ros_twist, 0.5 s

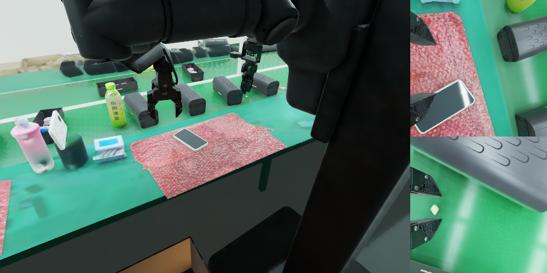R 563 -280 31, 6 2 -100, 25 -97 0, 33. L 339 313 142, 35 -11 -93, -30 -95 0, 72. Camera -377 595 552, 70 -45 -55, -54 -84 0

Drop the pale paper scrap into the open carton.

right_twist: {linear: {x: 0.000, y: 0.000, z: -0.002}, angular: {x: 0.00, y: 0.00, z: 0.00}}
right_gripper: {position: 0.032}
left_twist: {linear: {x: 0.004, y: -0.006, z: 0.000}, angular: {x: 0.00, y: 0.00, z: -0.01}}
left_gripper: {position: 0.072}
